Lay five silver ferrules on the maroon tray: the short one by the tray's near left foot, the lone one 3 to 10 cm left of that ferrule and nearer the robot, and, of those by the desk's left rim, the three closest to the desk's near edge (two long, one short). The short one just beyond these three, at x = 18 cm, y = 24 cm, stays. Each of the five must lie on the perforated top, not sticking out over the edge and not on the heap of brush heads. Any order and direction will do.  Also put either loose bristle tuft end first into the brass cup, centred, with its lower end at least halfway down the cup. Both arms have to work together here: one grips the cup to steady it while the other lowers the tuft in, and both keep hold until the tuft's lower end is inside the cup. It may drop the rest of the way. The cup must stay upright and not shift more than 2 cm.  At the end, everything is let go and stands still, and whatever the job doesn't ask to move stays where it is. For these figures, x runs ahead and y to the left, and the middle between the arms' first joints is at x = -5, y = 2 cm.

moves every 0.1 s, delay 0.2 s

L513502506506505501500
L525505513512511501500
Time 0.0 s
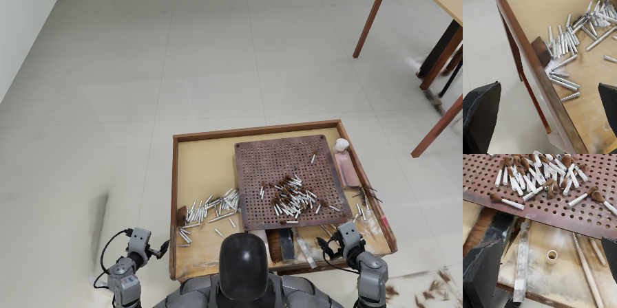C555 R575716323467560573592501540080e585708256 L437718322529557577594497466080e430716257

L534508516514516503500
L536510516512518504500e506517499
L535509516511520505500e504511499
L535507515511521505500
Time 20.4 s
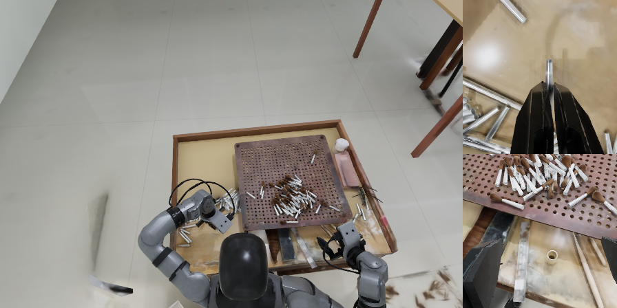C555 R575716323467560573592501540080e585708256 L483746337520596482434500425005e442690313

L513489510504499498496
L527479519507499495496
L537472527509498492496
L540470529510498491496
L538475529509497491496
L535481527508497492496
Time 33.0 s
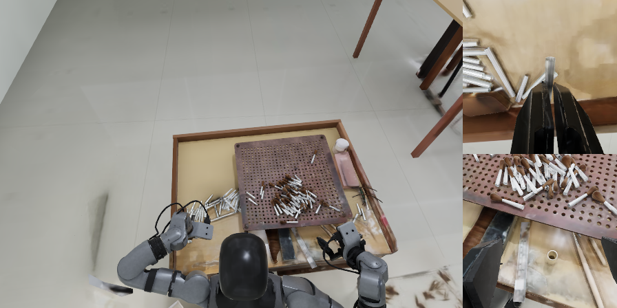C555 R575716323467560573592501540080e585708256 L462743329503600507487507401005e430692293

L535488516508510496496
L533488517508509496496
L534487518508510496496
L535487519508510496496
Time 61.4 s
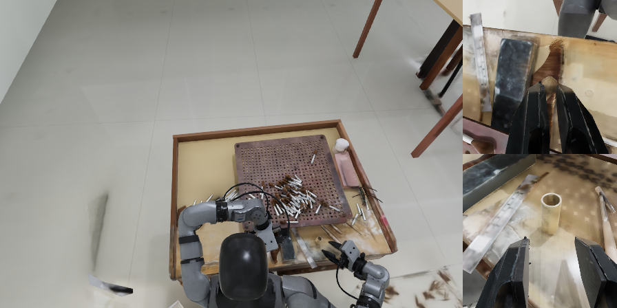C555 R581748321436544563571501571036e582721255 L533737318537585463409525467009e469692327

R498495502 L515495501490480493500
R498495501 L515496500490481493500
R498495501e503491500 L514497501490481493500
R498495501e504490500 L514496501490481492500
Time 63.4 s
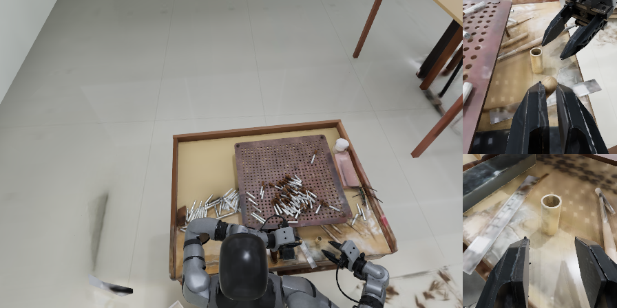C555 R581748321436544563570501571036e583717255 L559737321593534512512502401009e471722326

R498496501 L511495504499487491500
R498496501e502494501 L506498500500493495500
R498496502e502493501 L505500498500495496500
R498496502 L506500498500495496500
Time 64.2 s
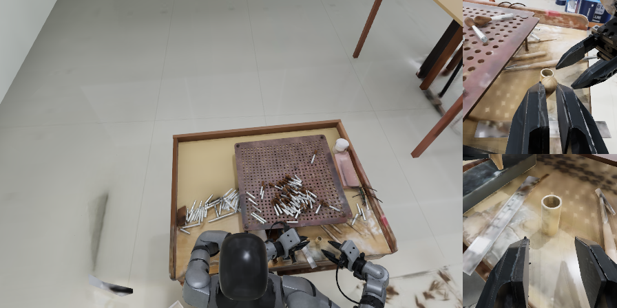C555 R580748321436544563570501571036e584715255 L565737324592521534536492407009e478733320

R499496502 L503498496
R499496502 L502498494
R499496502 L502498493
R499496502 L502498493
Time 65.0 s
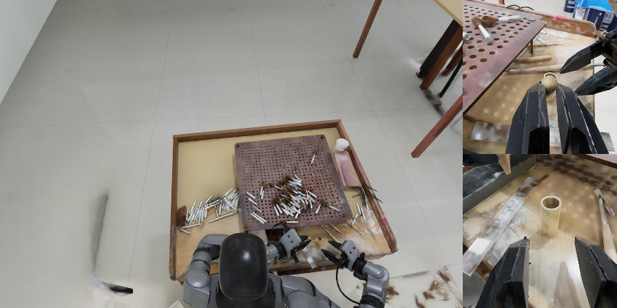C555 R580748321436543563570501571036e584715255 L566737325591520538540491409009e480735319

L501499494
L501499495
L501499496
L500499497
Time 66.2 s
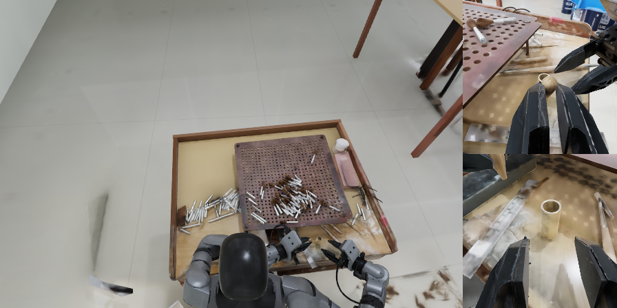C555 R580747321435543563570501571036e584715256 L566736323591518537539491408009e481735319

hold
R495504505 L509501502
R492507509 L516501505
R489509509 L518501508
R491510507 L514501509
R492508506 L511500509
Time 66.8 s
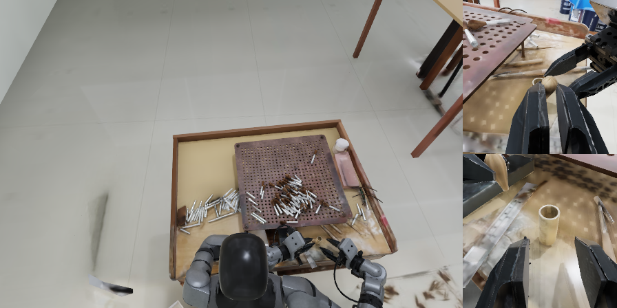C555 R578748324436542564571500571036e584716256 L571737323592519536538491408009e483735318

R493507505 L509499508
R494507503 L508497507
R496505502 L506496506
R496505503 L505497507
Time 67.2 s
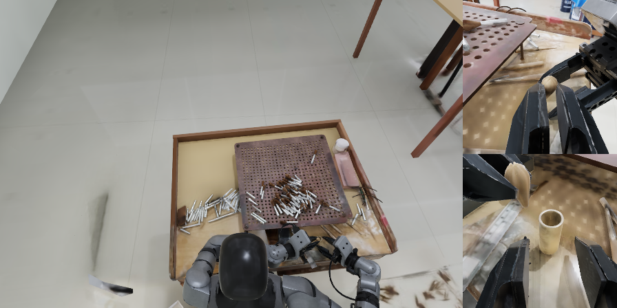C555 R576750326436542564571501571036e584717257 L574738324591519536538492408009e486734318

R495505503 L506497507
R494505504 L507497507
R495505503 L505497507
R497504501499499500464 L502497506
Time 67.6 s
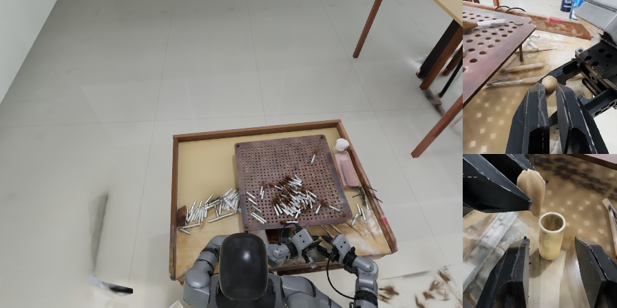C555 R575751327436542564571501571036e584717258 L576738325591519536538492408009e488734317

R498503500499499500464 L501496505
R499502500499499500478 L501495504
R499502500499500500482 L501496504
R499502500499500500482 L501495503
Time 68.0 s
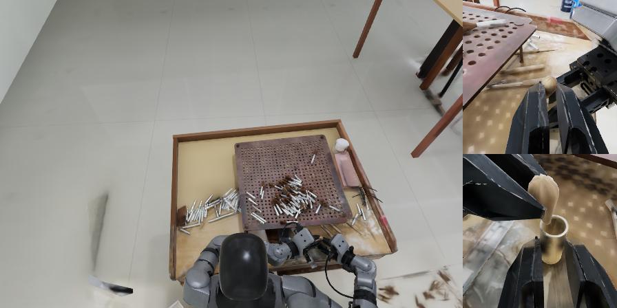C555 R574751328435542564570501571018e584718258 L577738326591519536538492408009e488734317

R499502499499500500482 L500495503
L500495504
L500495504
L500496504
L500496504
L500496504
L500496504
L500496504
L500496503
L500498502
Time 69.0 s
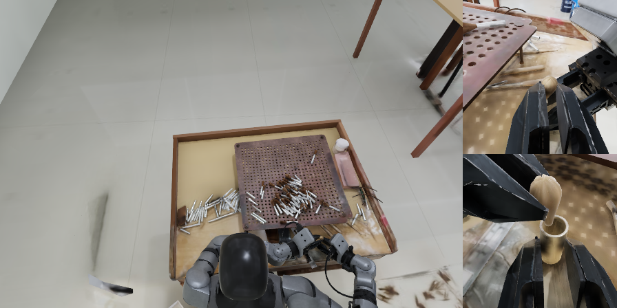C555 R574751328435542563570501571018e585718258 L577738326591519536538491408009e489734317

hold
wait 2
L500500503
L501501504
L501504503
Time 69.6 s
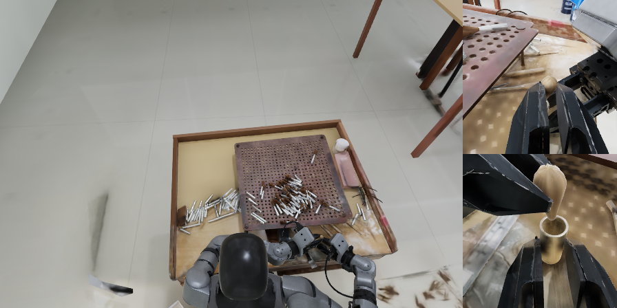C555 R574751328435542564570501571018e585718258 L577737326591518536539491408009e489734317

L501506502
L500507500
L500510498
L500509496
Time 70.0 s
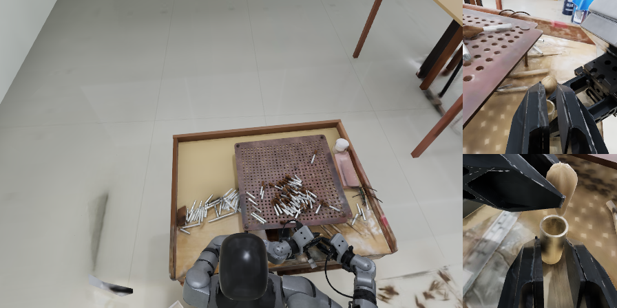C555 R574751328435542564570501571018e585718258 L577738328591518538540491409009e489734317

L500510497
L500510497
L500510497
L500507497
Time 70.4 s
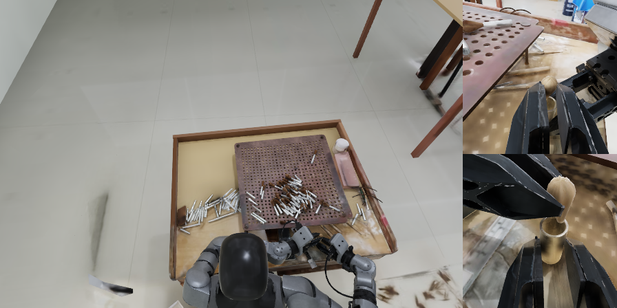C555 R574751328435542564570501571018e585718258 L577740328591517537539490409009e488735317

L500506497
L500505497
L500505497
L500505497
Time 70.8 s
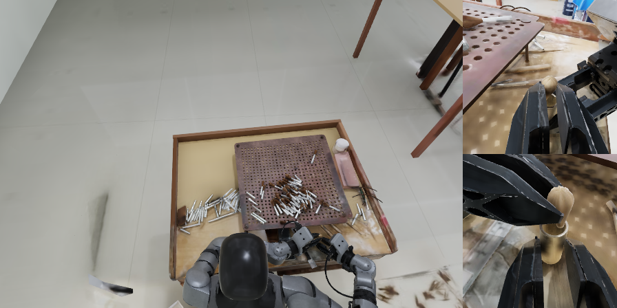C555 R574751328435542564570501571018e585718258 L577740328591517537539491409009e488735316

L500505497
L500504497
L500502498
hold
hold
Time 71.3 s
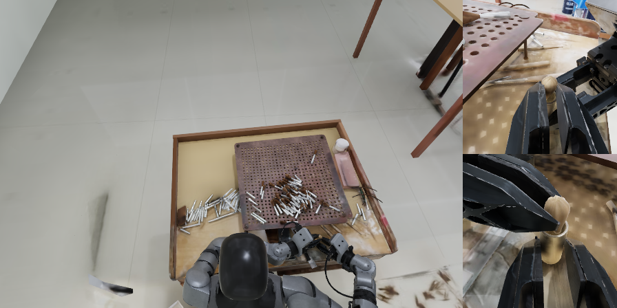C555 R574751328435542564570501571018e585718258 L577742327591518537539491408009e488735316

hold
L500500499500500500514
L500500499500500500509
hold
hold
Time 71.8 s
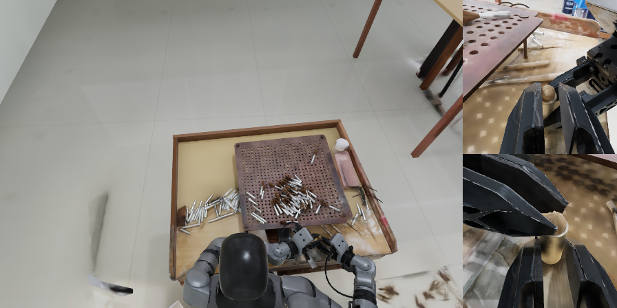C555 R574751328435542564570501571018e585718258 L577742327591518537539491408019e488735316

hold
hold
R500500500500500500518 L493496496
R500500500500500500518 L485492494
R507493494501500500514 L478487490
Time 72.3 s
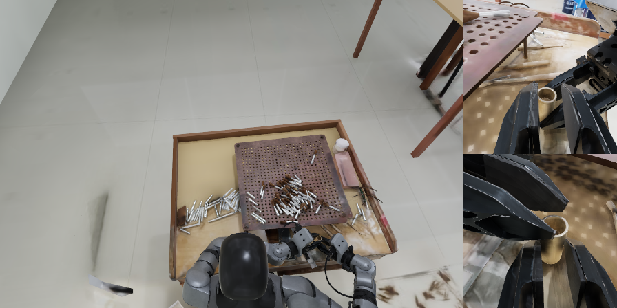C555 R574752328435543563571502571021e584717258 L576741327591518537539491408018e487735317

R513484491503500500500 L478484489
R513483492503500500500 L483484491
R509480497504500500500 L490485496
R507479499503499499500 L494487500
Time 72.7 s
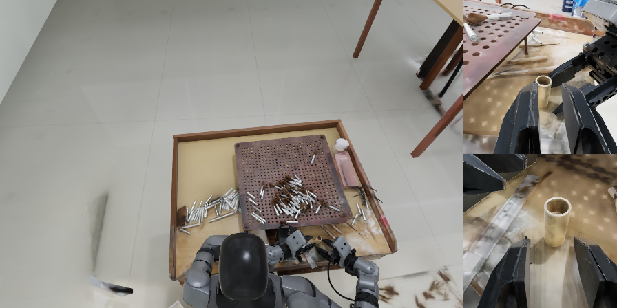C555 R577751324436544563571504570035e584716257 L569738323591519536538492408018e483735318

R505479499503499500500 L496489502
R503481500503499500500 L497491503
R502484501503500500500 L497492503
R502486501 L498493503
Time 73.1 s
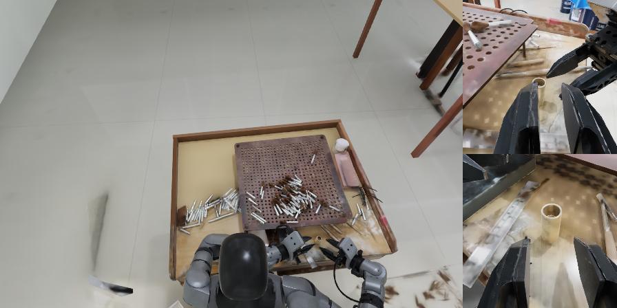C555 R579746322436544563571503571035e584713255 L568735322592519536538491408018e482734319

R501486501 L498494503
R501487501 L498494503
R501487501 L498493503
R501488501 L498494504
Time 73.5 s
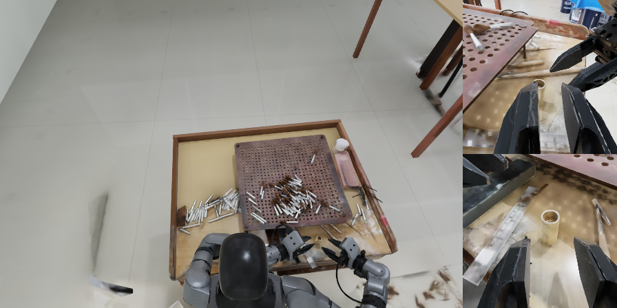C555 R580743322436544563571502570035e584712254 L567734322592519536538491408018e481734319

R501491502 L498495504
R500493503 L499496504
R500494502 L499496504
R500494503 L499497504
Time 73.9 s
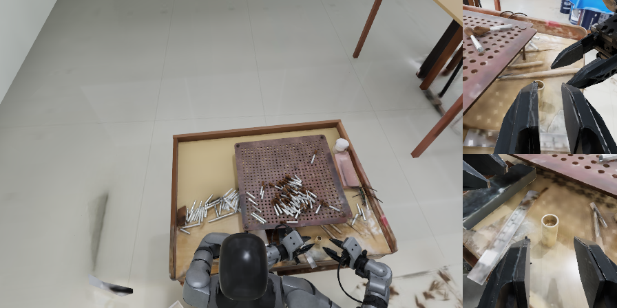C555 R580742321436544563571502570035e584711254 L567733322592519536538491408018e481734320

R500494503 L499497504
R500495502 L499496504
R500495502 L499497504
R500495502 L499497504
R500495502 L500497504
R500495502 L499497504
R500495502 L499497504
R500497502 L500497504
R500498501 L500497504
L499497504
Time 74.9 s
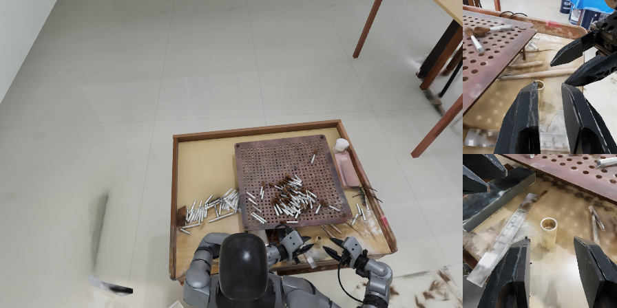C555 R580741322436543564571501571035e584710254 L567733322592519536538491408018e481734320

L499497504
L500497504
L500497504
L500497504
L499497504
L499497504
L500497504
L500498503
L500498503
L499499503
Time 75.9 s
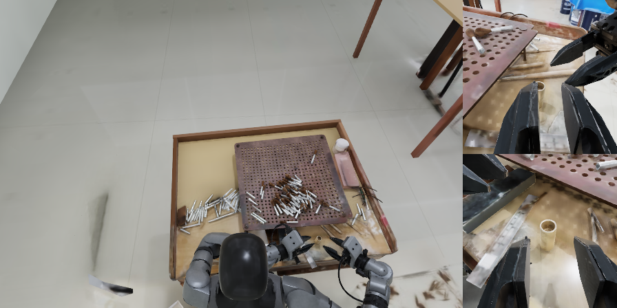C555 R580740322436543564571501571035e584710254 L567733322592518536538491408018e481734320

L500499503
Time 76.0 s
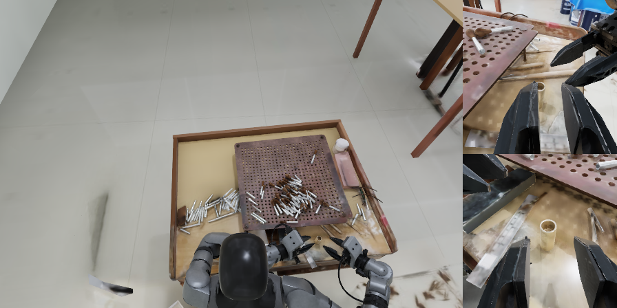C555 R580740322436543564571501571035e584710254 L567733322592518536538491408018e481734320

done
